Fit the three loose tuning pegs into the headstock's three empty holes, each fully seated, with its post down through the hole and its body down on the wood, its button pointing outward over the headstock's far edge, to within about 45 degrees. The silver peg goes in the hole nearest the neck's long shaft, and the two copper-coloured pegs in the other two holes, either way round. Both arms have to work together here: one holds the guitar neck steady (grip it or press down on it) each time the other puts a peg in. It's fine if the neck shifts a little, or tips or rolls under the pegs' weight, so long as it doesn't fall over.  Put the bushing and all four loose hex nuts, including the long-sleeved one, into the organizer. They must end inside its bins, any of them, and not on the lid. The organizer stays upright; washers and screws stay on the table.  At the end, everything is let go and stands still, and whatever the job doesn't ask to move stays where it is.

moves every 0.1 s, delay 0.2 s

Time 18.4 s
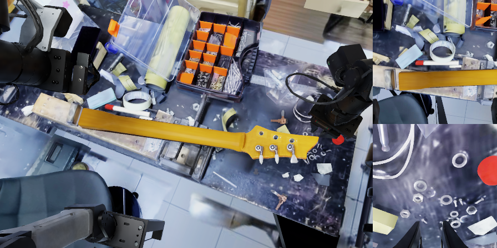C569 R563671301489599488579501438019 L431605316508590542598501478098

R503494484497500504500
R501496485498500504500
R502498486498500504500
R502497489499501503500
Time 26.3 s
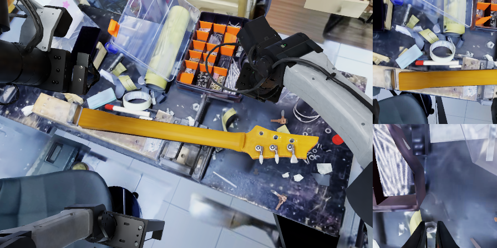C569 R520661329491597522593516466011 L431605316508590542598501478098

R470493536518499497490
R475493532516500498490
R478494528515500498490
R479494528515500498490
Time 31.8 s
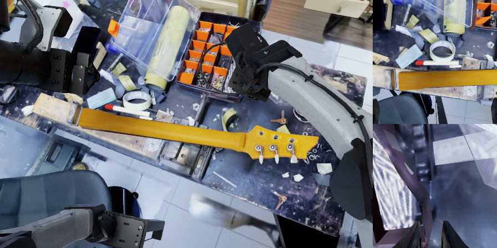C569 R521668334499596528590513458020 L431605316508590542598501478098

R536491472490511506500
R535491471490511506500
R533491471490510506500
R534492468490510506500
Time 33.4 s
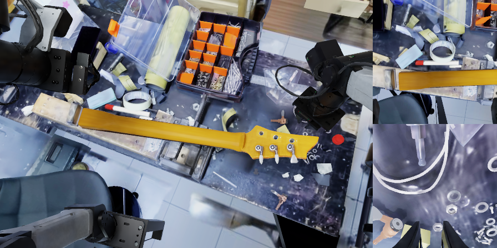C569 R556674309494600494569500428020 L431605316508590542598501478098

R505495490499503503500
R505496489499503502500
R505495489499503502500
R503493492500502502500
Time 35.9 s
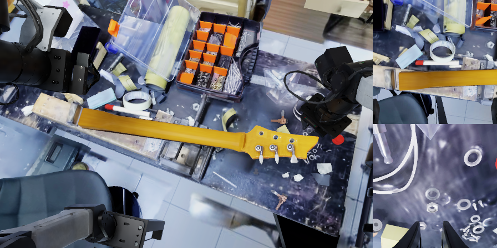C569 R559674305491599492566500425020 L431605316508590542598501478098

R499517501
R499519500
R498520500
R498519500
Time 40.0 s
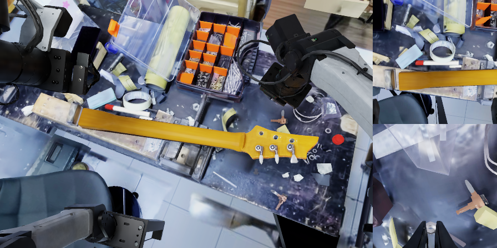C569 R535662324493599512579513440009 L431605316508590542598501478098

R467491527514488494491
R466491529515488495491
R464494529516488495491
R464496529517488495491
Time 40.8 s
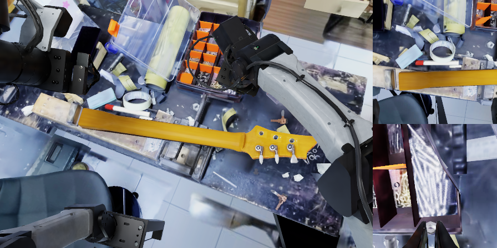C569 R510663338494594533592519465009 L431605316508590542598501478098

R484498519512494497491
R489500518511495497491
R493504519510497498491
R497508518508498498491
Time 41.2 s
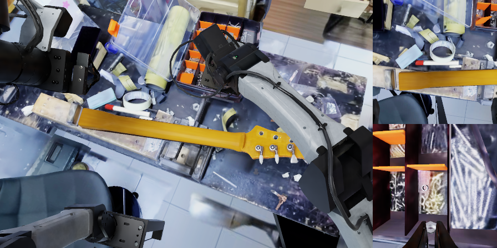C569 R501666342493591541595519474009 L431605316508590542598501478098

R499509515506499499491
R501505512505499499491
R502504511505499498491
R501504510505499498491
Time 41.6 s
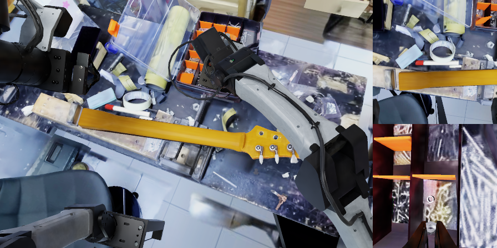C569 R500670345492590544595520476009 L431605316508590542598501478098

R501506509504499498491
R502509509504500498491
R502509508503500498491
R502507508504499498491
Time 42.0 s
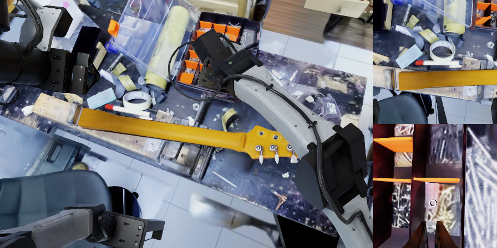C569 R499671346492589545595520477009 L431605316508590542598501478098

R502503508504499498491
R502499507504499498491
R501496508504499499491
R502496507504500498491
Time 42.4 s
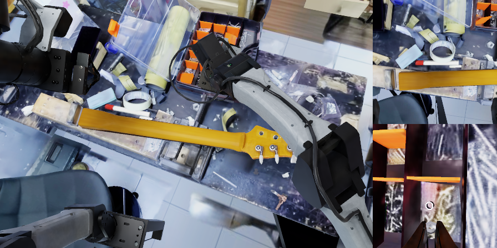C569 R499675346492589544595520477009 L431605316508590542598501478098

R502496507504500498491
R501496507504499499491
R501496507504499499491
R500496505503499499491
R501498502
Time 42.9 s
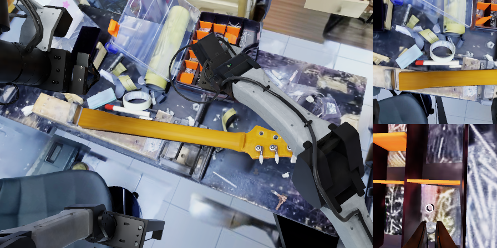C569 R499674346493589546595520477009 L431605316508590542598501478098

hold
hold
R501500499499501500514
R501500498499501501506
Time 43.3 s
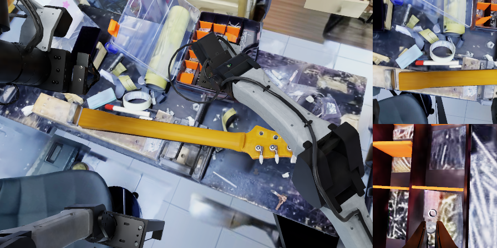C569 R499674348493588548596519478009 L431605316508590542598501478098

R500484494
R499469489
R500454486
R503439487
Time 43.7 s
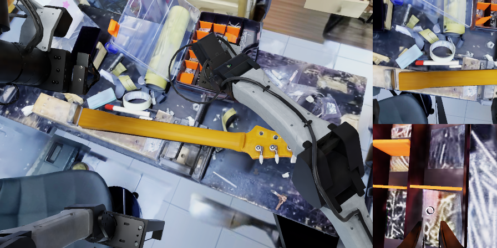C569 R500675347494588547596518478015 L431605316508590542598501478098

R513441488499505505505
R521449489497508507505
R531463485493511509500
R540478481488513511500
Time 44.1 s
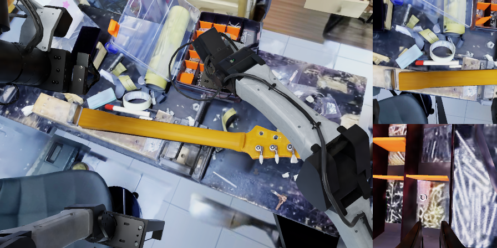C569 R502667344495590544596516477018 L431605316508590542598501478098

R536486483488512510500
R534485482488513512500
R530483479488513513500
R523481478489511512500
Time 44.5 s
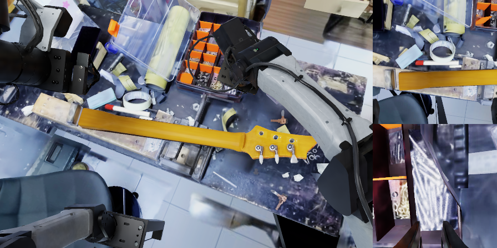C569 R514664340496593536592518464020 L431605316508590542598501478098

R525480479489513513500
R528482477488514513500
R522485477489512511500
R525485476488513512500
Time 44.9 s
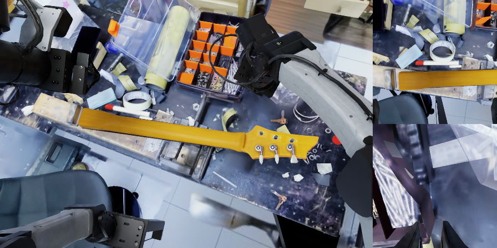C569 R523665335492597525585519451020 L431605316508590542598501478098

R526486474487514513500
R519485476489511511500
R522486475488513512500
R522488472487514513500
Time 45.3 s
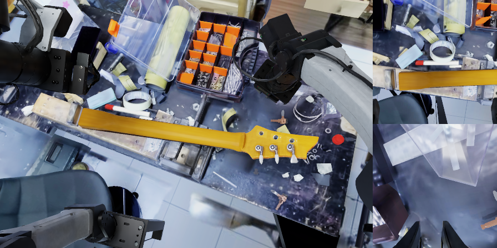C569 R532666329488598514577518439020 L431605316508590542598501478098

R516487475489512511500
R519488474488513512500
R519489472487514513500
R522492465484517514500
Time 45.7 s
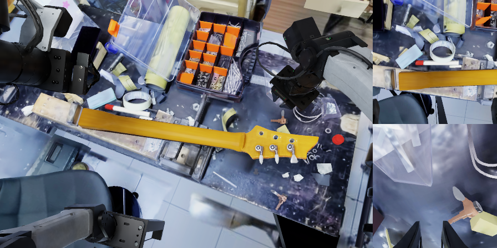C569 R541668323482598504568515428020 L431605316508590542598501478098

R524493465483518514500
R514490473488514512500
R508489474489512511500
R504488476490511511500
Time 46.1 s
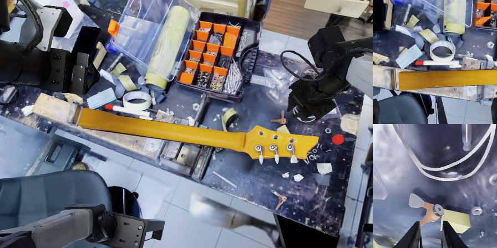C569 R550671316474596493555509417020 L431605316508590542598501478098

R504488476490511511500
R506488479491510509500
R502489482493508508500
R497489485494507507500
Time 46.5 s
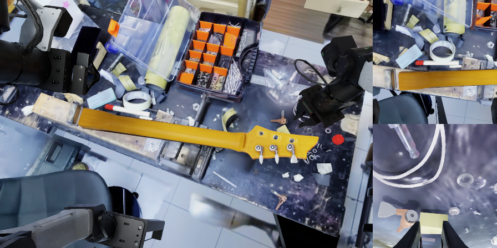C569 R552673311468594487548505412020 L431605316508590542598501478098

R494490487495506506500
R495490490497506506500
R496491491497506506500
R497491491497506506500
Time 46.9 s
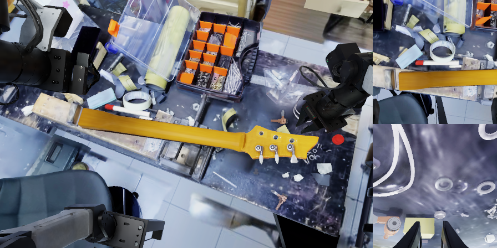C569 R554675306464592483543500410020 L431605316508590542598501478098

R497490493498506505500
R497488494498505505500
R496486495499504504500
R496484497499504504500
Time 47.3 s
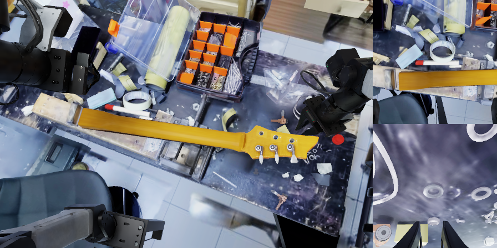C569 R554677305462591482541499409020 L431605316508590542598501478098

R497484497499504504500
R497484496499504504500
R497484496499503504500
R497486496499503504500
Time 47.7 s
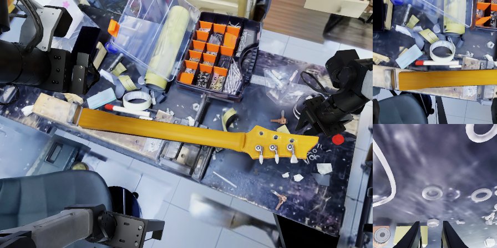C569 R554678305462591482540499409020 L431605316508590542598501478098

R498490495498502503500
R499496495
R499500496
R500501498
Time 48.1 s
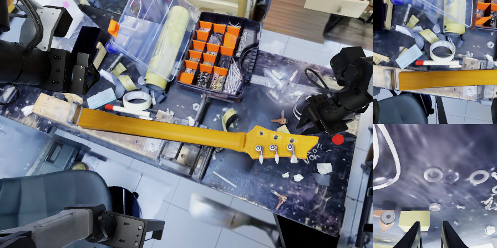C569 R553674304458589483538501407020 L431605316508590542598501478098

hold
hold
hold
hold
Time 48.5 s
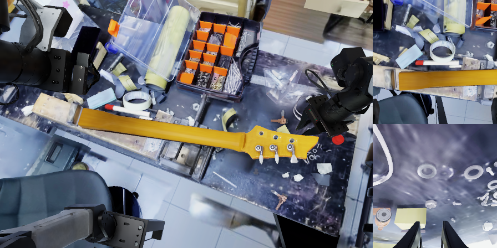C569 R553673304457589482537499407020 L431605316508590542598501478098

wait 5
R499504500
R498507500501499499500
R497509500
R496510500
R495511500
R495512500
R495513500
